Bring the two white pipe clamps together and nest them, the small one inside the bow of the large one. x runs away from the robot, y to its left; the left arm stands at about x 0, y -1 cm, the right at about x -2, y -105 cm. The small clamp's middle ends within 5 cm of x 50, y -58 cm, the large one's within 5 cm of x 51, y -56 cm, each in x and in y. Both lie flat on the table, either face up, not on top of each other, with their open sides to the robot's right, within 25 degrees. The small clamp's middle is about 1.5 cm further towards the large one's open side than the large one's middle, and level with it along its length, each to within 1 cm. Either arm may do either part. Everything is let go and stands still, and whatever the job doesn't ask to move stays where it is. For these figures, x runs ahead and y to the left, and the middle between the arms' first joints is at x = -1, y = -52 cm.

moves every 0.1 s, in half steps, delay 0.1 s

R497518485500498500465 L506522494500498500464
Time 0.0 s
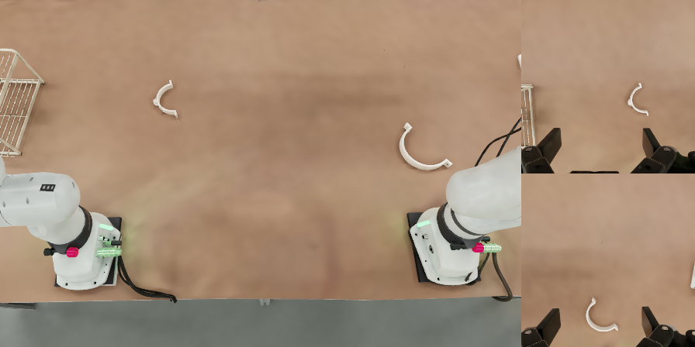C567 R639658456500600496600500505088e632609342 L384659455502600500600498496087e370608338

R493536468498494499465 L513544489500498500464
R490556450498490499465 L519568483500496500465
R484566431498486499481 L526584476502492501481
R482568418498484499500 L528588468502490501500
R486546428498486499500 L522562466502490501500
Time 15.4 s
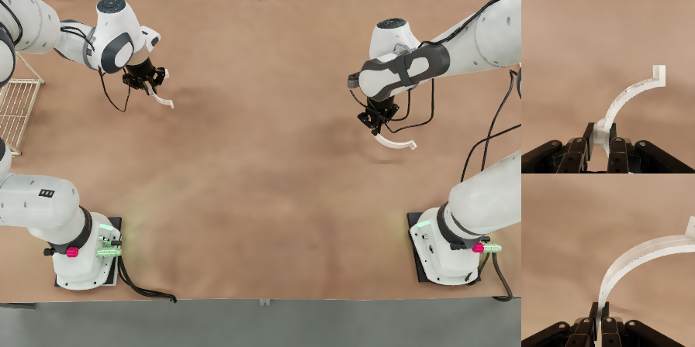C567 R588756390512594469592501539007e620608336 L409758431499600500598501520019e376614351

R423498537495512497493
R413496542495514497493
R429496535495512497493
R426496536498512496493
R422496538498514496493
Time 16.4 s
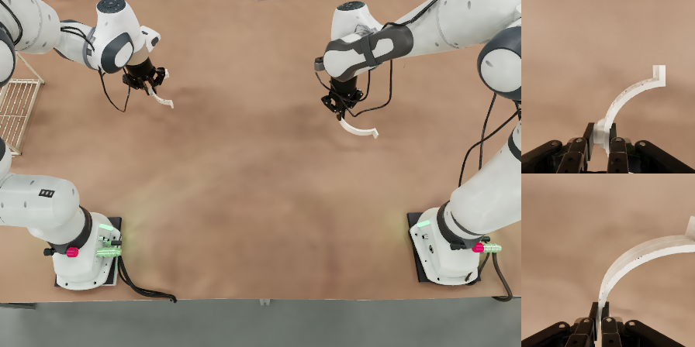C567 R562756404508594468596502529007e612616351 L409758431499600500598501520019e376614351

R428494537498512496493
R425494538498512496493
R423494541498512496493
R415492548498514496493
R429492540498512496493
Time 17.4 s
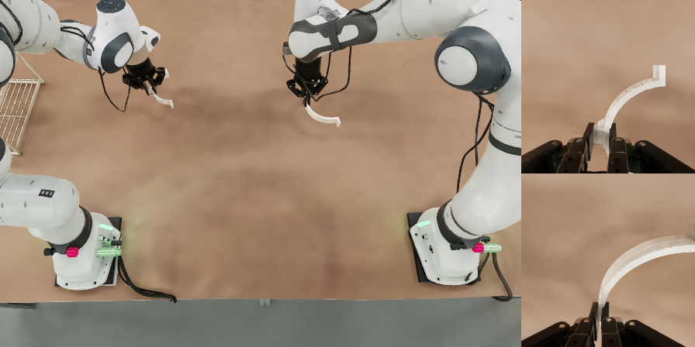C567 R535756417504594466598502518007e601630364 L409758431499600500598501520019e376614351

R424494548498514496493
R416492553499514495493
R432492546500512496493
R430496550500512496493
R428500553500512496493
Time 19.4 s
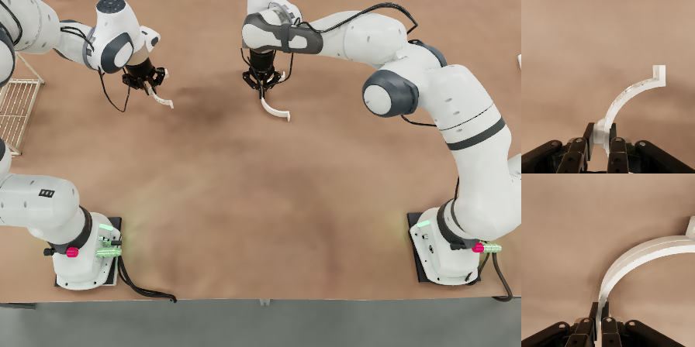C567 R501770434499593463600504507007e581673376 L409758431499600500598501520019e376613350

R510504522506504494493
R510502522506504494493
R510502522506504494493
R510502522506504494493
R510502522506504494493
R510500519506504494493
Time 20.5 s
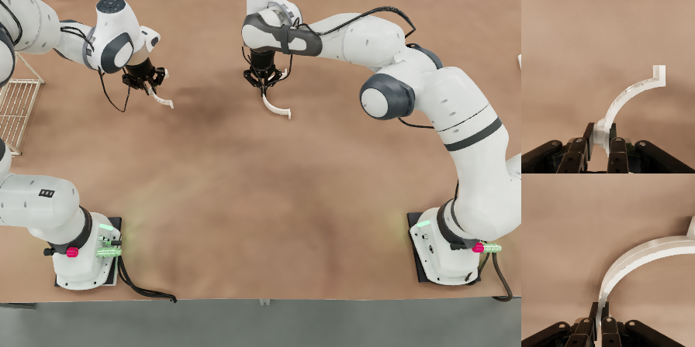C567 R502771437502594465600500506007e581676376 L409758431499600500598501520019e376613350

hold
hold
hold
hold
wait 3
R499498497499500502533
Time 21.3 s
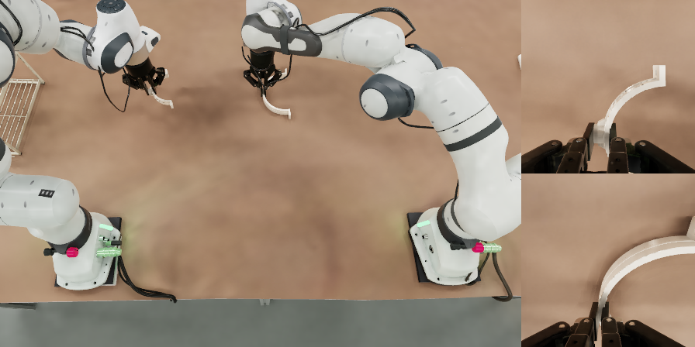C567 R502771437502594465600500506007e580676376 L409758431499600500598501520019e376613350

R500498500500500500533
R500498500500500500533
R502498501500500500522
R502498501500500500509
hold
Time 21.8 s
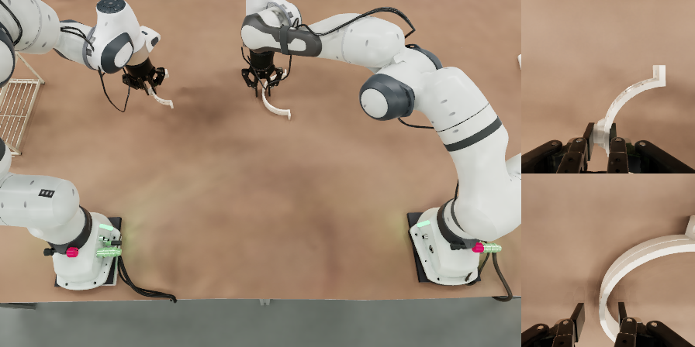C567 R502771436502594465600500506040e580676376 L409758431499600500598501520019e376613350

hold
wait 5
R500474500500500500540 L522500501
R500452500500500500540 L545502503
R510424499500500500540 L573502505502502501490
R519404495500500500534 L593504510502502501490
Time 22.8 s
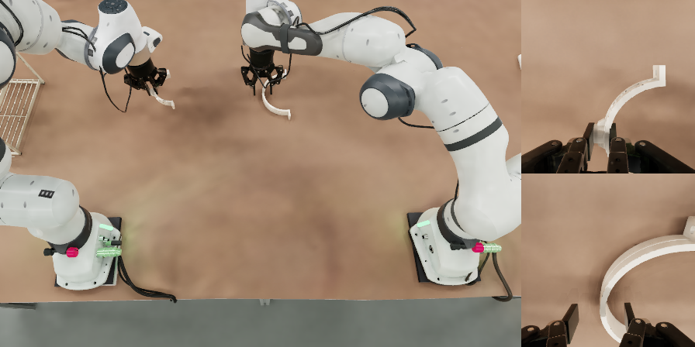C567 R501769437502594465600501506060e581675376 L412758430499600500598501519019e376614350

R528396491498500499521 L607506515500502500490
R558414480497500498508 L610512517
R583438472 L610518517496500500490
R601460466 L609522519
R586478467 L584522518
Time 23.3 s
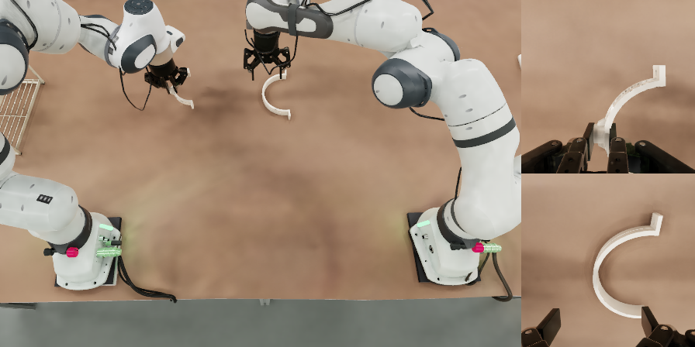C567 R507753438502594466600500505087e585662376 L429756431499600503599501514019e381615352

R590486464 L584522518495498501490
R594490462 L587520518
R601492461 L597518517495498501490
R585492464 L584518514
R590490464 L589518514496498502490
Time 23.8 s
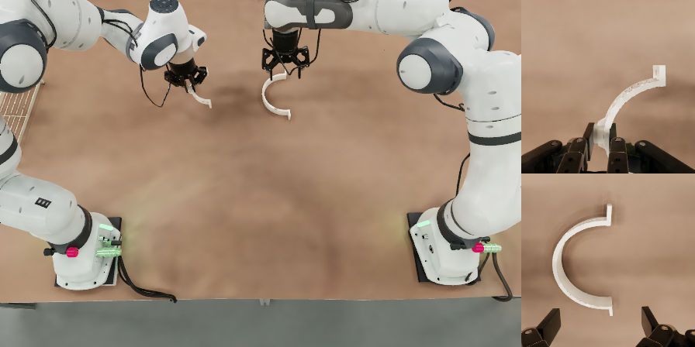C567 R522751436504594465600498506087e594647374 L444757432499600502599501511019e387619357

R593488463 L591520514497498501490
R600490463 L599520516497498501490
R583490467499502506500 L584520514
R586488467499502506500 L587520513495498501490
R591488467499502506500 L590520515495498501490
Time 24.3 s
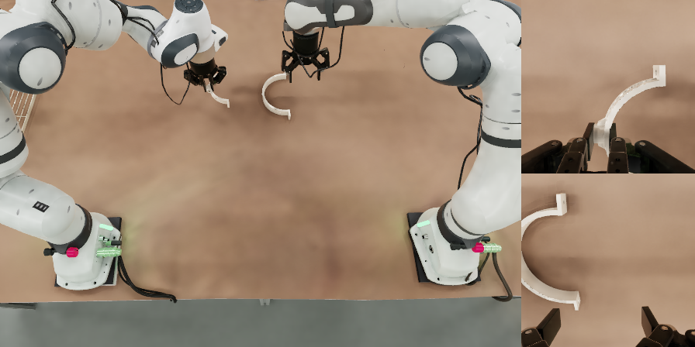C567 R537751433505594465600497507087e601637371 L458758433499600503600501508019e393623360

R598488466499502506500 L599520516
R582490469500504507500 L584520514
R584490470500504507500 L590522513495498501490
R589488470500504507500 L593524515
R597488468500504507500 L602522515495498501490
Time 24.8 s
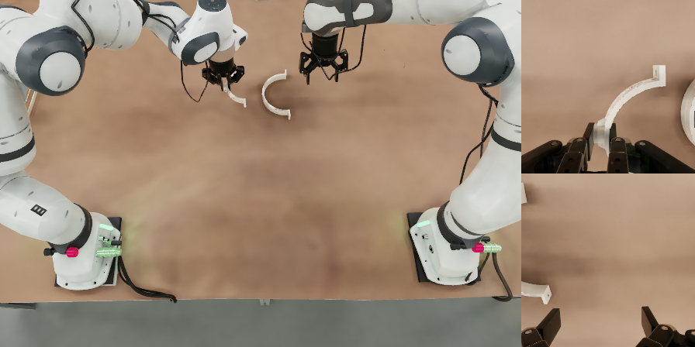C567 R551750431505594465600497507087e608629367 L473758434499600502600501506019e399629363

R580490473500504507500 L586522515
R568490474500504507500 L590524513497498501490
R555490476500504507500 L593524515
R550492478500504507500 L600524514497498501490
R539492481500504507500 L583522513495496501490
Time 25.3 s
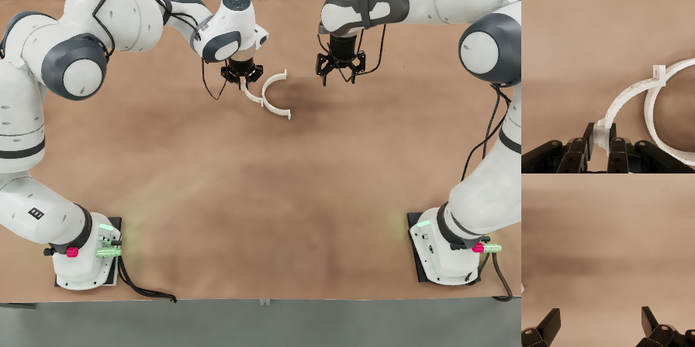C567 R563749428505594465600497508087e612624363 L488758435499600502600501502019e406636366

R528492484500504507500 L583524513495496501490
R518494485500504507500 L577526514495496501490
R512494486500504507500 L574524515496494500490
R511494488500504507500 L568524514497494501490
R510494490500504507500 L560524512497494501490
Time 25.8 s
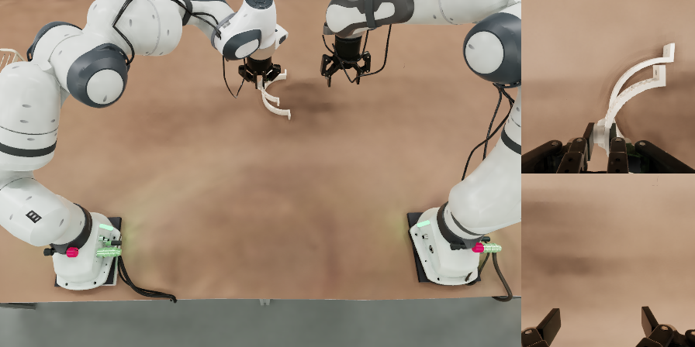C567 R566749427505593465600497507087e614623361 L501759436499600502600501500019e413644368

R510494490500504507500 L542524511496494502490
R508494491 L533522510496492502490
R504496493 L529522510496492502490
R498500496 L527520509497492501490
R496502500 L527520509497492501490
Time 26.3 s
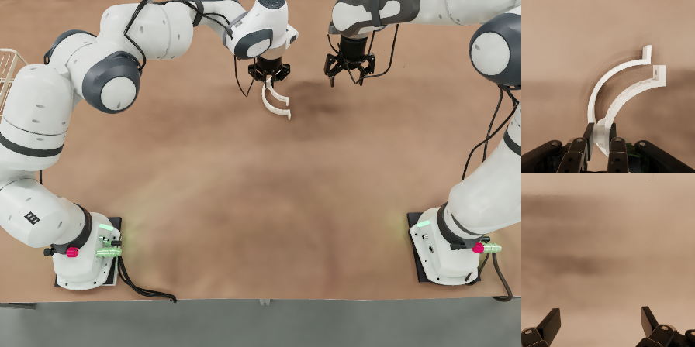C567 R568748426501594465600501505087e615621359 L508759437499600502600501499019e418650368

R495504501 L527522506497492501490
R496504502 L525522505496492502490
R498504503 L522522506496492502490
R500504504 L518522506496492502490
R500504504 L510522506497492501490
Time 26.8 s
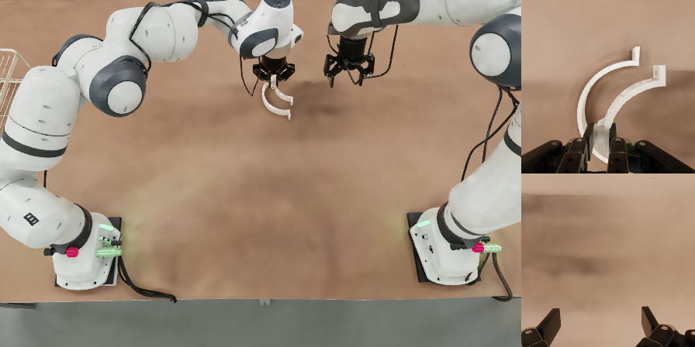C567 R567748426501594465600501506087e614620359 L512759437499600502600501499019e420654368

R498504503 L506522506497492501490
R498504503 L504520505496492502490
R496504502 L504520505497492501490
R496504502 L505518503497494501490
R496504502 L506514501
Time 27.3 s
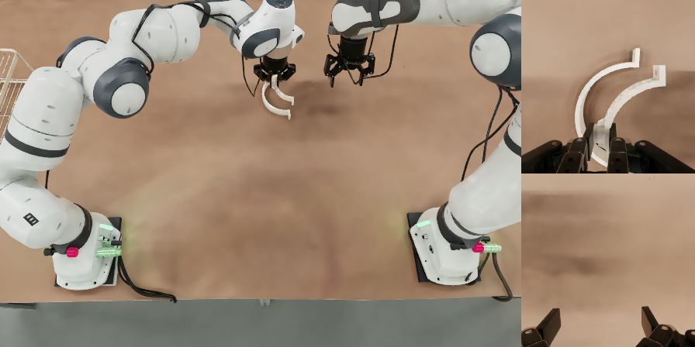C567 R568748426501594465600501506087e614620359 L512761437498600501600502501019e421656369

R496504502 L505506499
R495504504 L505498499
R497502505 L504492498
R497500505 L501492498
R498498503 L497496498
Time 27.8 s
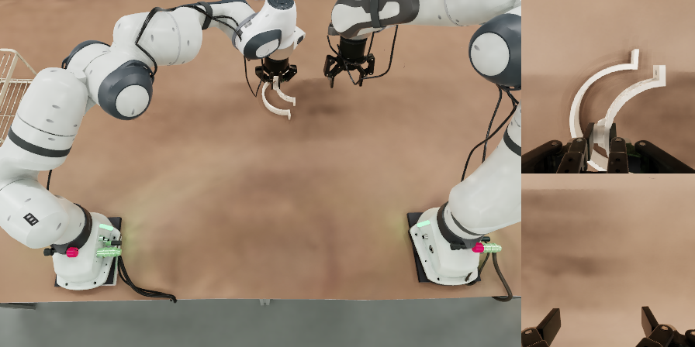C567 R567748426501594465600501506087e614621359 L513762438499600500600501503019e421659369

L495498497
L494500499
L494500499
L494500499
L495500497
L495500497
L495500497
L497498498
L497498498
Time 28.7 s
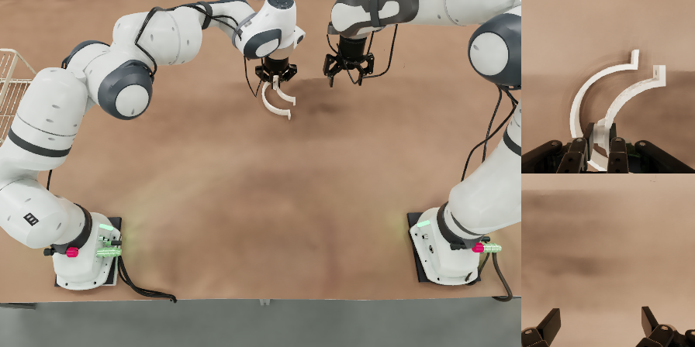C567 R567748426501594465600501505087e614621359 L513762438499600500600501503019e421658369

L499496497
L499496497
L501496498
hold
hold
hold
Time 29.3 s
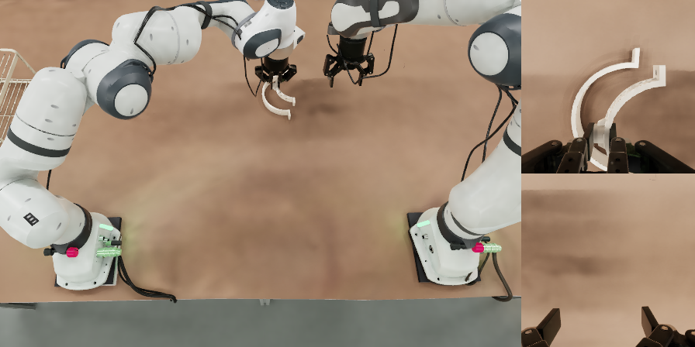C567 R567748426501594465600501506087e614621359 L512762437498600500600502502019e421658369

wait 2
L503518499
L504536498500496500490
L504536498
L504540500
L504540505
L500540507
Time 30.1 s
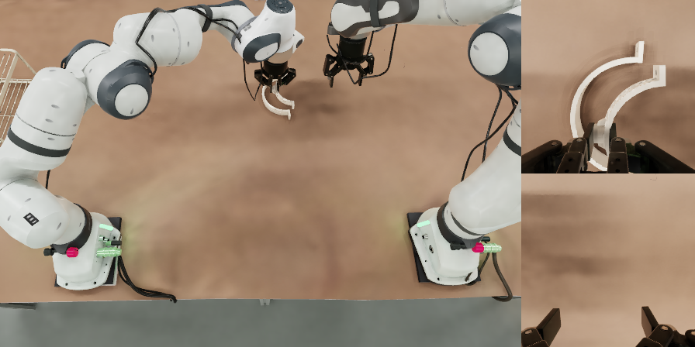C567 R567748426501594465600501506087e614621359 L512766436498600499600502502019e421658370

L497538510
L497530510
L494526510
L494524510
L492522509
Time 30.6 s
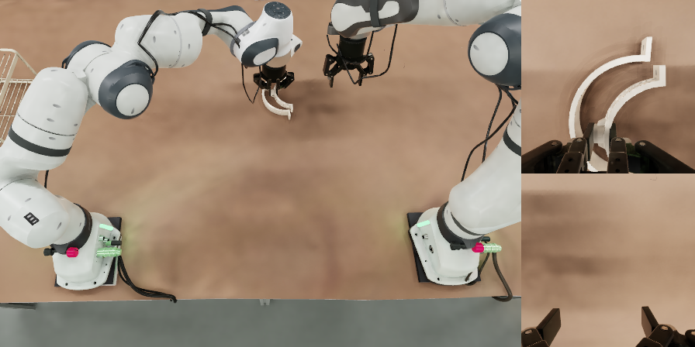C567 R567748426501594465600501506087e614621359 L511770436498600499600502503019e421659370

L493524508
L495526509
L497524510
L499520509
L501516510
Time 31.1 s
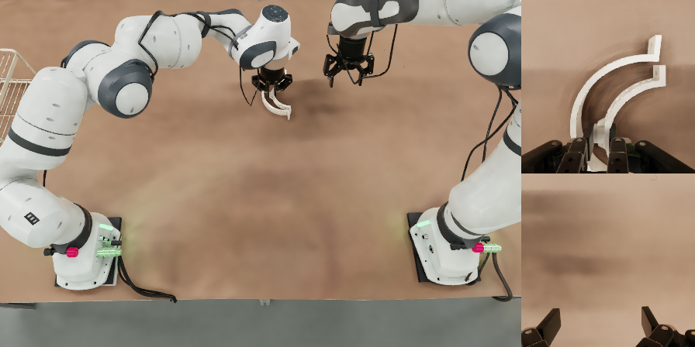C567 R567748426501594465600501506087e614621359 L509772435498600499600502503019e420659371

L501514510
L501514510
L503512511
L501512510
L503510506
L506506506
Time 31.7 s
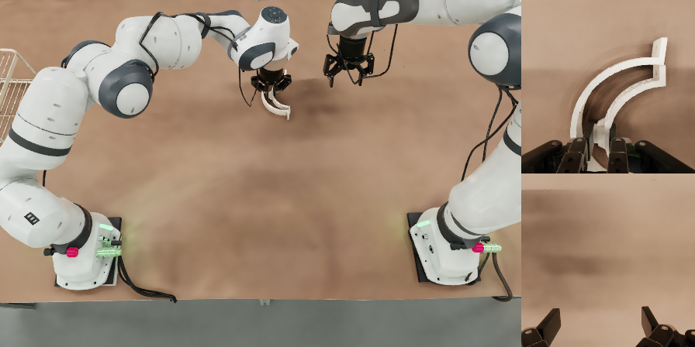C567 R567748426501594465600501506087e614621359 L509774436498600499600502504019e420660371

L507502504
L507500504
L505500503
L503500502
hold
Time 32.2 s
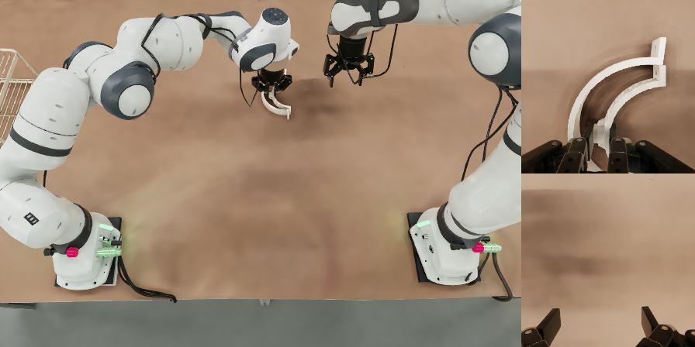C567 R567748426501594465600501505087e614621359 L509774436498600500600502504019e421661371

hold
hold
hold
hold
L499500497500500500514
L500502496500500500506
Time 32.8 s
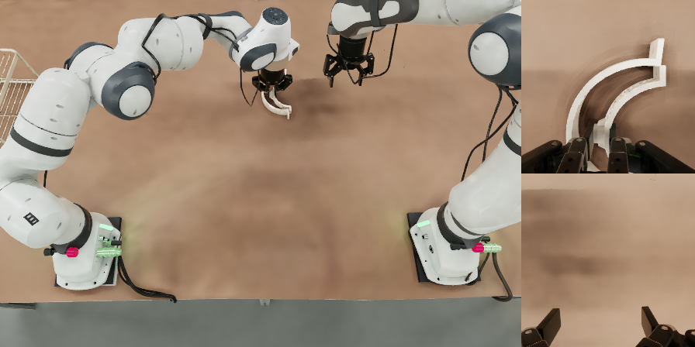C567 R567748426501594465600501505087e614621359 L510774437499600501600501504019e421661371

L498494496500500500506
L493486496
L493476496
L490466497
L490444497
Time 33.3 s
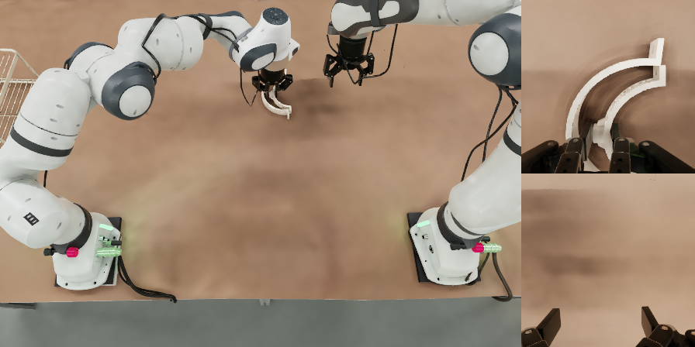C567 R567748426501594465600501505087e614621359 L510774437499600501600501504025e421661370

L490426494
L487396486
L486374476
L487366455
L486368436
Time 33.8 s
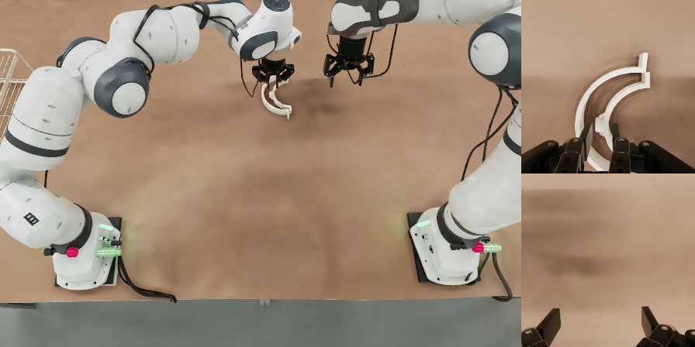C567 R567748426501594465600501505087e614621359 L511761439499600503600501504025e420655369

L485394429493500500540
L483418430493500500540
L480454442491500499540
L482478455491500499540
L483494462491498499536
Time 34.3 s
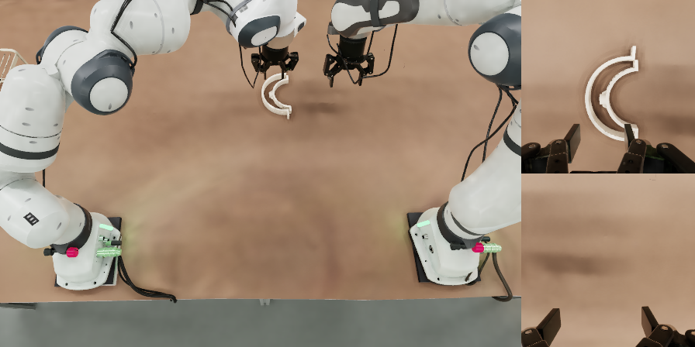C567 R567748426501594465600501505087e614621359 L511743433498600504600502503057e417644364

L487498467492498498523
L487496470492498498510
L490492473493498496500
L491490476493498496500
L491492483495500497500
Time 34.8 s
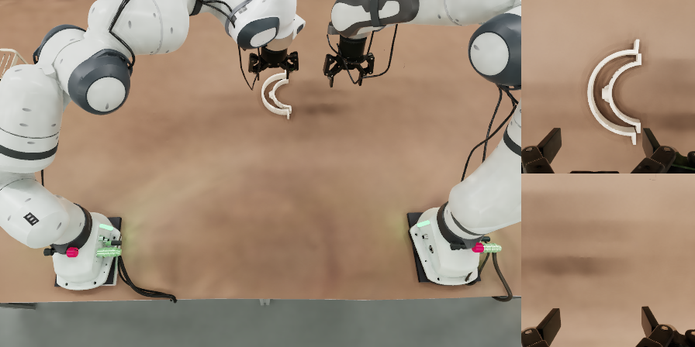C567 R567748426501594465600501505087e614621359 L510743430497600502600502504087e416642364

L493496489
L499502495
L503506499
L504506500
L505504503
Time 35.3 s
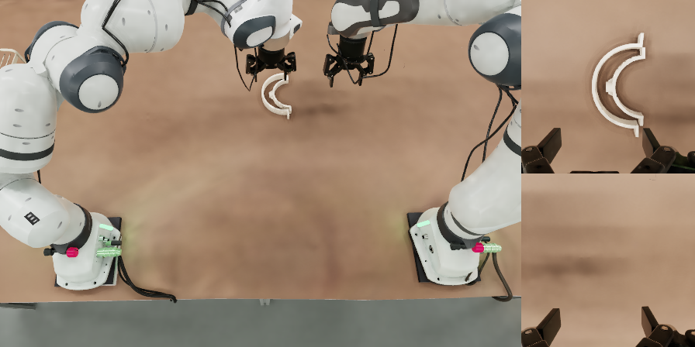C567 R567748426501594465600501505087e614621359 L508742429498600501600502505087e414640363

L505502503
L505502503
L504502505
L504502505
L504502505
